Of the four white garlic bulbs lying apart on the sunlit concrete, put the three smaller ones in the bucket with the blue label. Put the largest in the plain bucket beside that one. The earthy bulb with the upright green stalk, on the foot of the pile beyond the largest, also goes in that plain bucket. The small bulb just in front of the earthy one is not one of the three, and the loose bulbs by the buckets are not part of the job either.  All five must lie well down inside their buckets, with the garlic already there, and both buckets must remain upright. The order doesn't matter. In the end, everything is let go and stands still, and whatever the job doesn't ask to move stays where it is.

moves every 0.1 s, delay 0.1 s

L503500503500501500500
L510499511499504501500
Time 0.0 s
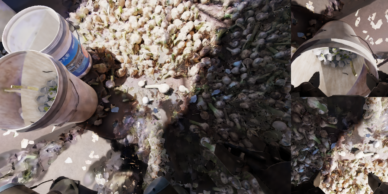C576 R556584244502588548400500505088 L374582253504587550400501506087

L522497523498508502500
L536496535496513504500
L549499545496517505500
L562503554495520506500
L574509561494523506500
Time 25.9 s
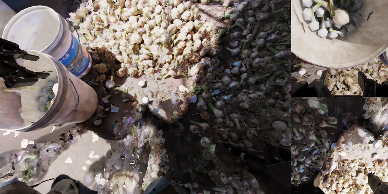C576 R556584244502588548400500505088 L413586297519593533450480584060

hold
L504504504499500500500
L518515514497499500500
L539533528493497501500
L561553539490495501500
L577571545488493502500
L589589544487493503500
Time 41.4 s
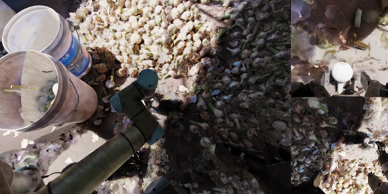C576 R556584244502588548400500505088 L495677289495600499474500597069

L499513499
L500510500
L499509500
L500509500
L500509500
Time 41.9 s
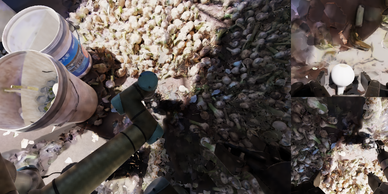C576 R556584244502588548400500505088 L495680289495600499474500597069

L499508500
L499507499
L499507500
L499506500499500500460
L500505500499500500460
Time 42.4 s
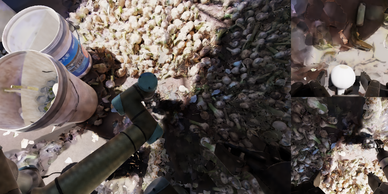C576 R556584244502588548400500505088 L495682289495600499474500597068

L500503500500500500460
L500503500500500501460
L500503500500500501460
L499503500500500500460
L500501500500500500460
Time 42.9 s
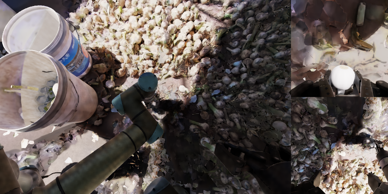C576 R556584244502588548400500505088 L495683289495600499474500597047

L500499500
L500500500
L500500500
hold
hold
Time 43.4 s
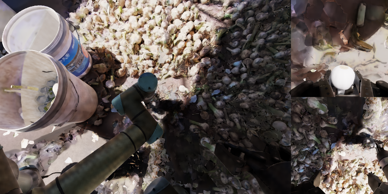C576 R556584244502588548400500505088 L495683289495600499474500597047

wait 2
L500494500
L500488500
L500489500
L501493501
hold
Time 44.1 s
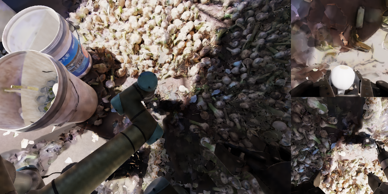C576 R556584244502588548400500505088 L495680289495600499474500597047

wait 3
L494490512501499499490
L474464543503495497490
L441427583507489495490
L451441566506491496490
L425421577508488495490
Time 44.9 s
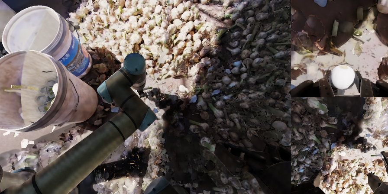C576 R556584244502588548400500505088 L486668302498600502469498595047

L389396587510485494490
L400406577509486495490
L385403560510487497490
L364394548511485498490
L377405542511487498490
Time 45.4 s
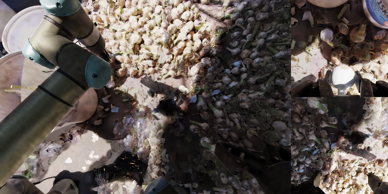C576 R556584244502588548400500505088 L440624338503598517448487584047

L391418519509488499490
L402429506508490500490
L414437505507491500490
L456468499504496500490
L486491500
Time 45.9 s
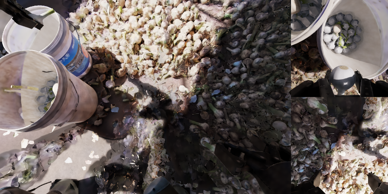C576 R556584244502588548400500505088 L393589346501595531434477572047

L488493500
hold
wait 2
L494515504497500501490
L477556511488499503490
L454609517478498505490
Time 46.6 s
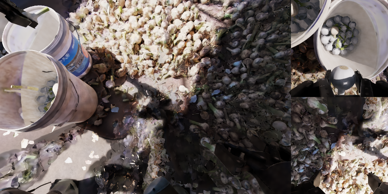C576 R556584244502588548400500505088 L388590347500595530433477571047

L436650514470498506490
L455604506479499503490
L454601497479499502490
L455596490480499501490
L453600488480499501490
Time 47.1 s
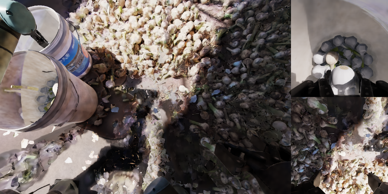C576 R556584244502588548400500505088 L366639350493600495433499574047

L479547492491499500490
L495513498
L500502500
hold
L500502500
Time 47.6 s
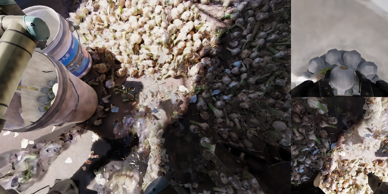C576 R556584244502588548400500505088 L358657348493598483432508573047

L500502500
L500502500
hold
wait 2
L500500500500500500515
L500499500500500500515
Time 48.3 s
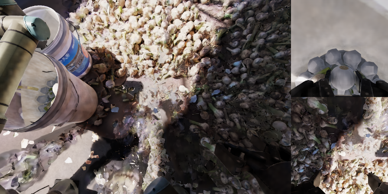C576 R556584244502588548400500505088 L358657348493598483432508573047

L500499500500500500515
L500500500500500500509
hold
hold
L520464513507504499500
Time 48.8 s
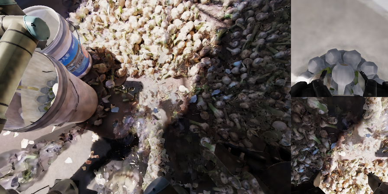C576 R556584244502588548400500505088 L358657348493598483432508573062

L565382533523513497500
L561388531522512498500
L580348523529515496500
L565374508523512496500
L555392505520511497500
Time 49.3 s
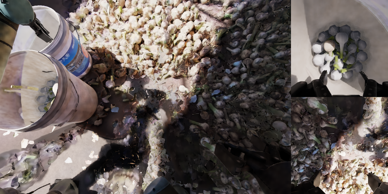C576 R556584244502588548400500505088 L377624357495600506441492581062

L514468499506503499500
hold
L500497499
L500497499
L500497499
L500497499
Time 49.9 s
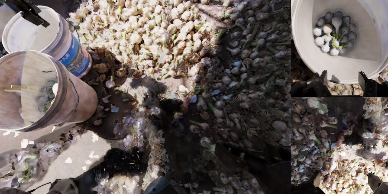C576 R556584244502588548400500505088 L390597358500597524449480583062

hold
hold
hold
hold
L513506503500502500500
L551521509499509501500
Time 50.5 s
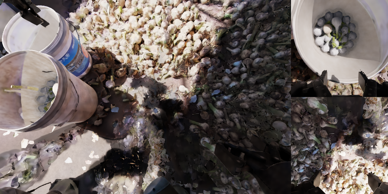C576 R556584244502588548400500505088 L390596358500597524449479583062

L605543514499518501500
L659568510498527502500
L614549504499519501500
L635560490498522501500
L667575471498528501500
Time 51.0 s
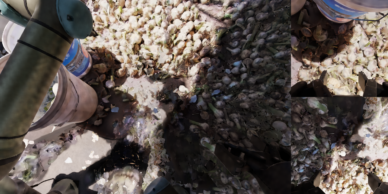C576 R556584244502588548400500505088 L436614361504597522473480594062

L649566472498525501500
L645570454499525502500
L656578432499527502500
L639569436499525502500
L617564430498522502500
